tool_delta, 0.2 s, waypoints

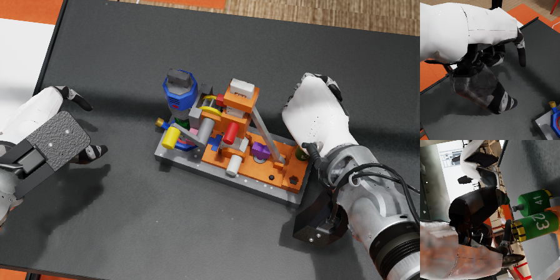R 169 692 352, 45 71 55, -78 1 62, 30, tips 11 81 183, 0 126 183, -11 82 116, -28 85 117, -46 87 119. L -157 638 300, 55 81 23, 39 -1 -92, 59, tips 6 -66 187, -4 -142 183, -16 -84 118, -33 -83 117, -51 -87 118. Camera 765, 0 91 41, 100 0 0

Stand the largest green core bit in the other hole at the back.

R505501510500500500497t500500500i500501500 L500500500500500500504t500500500i500500500m500500500
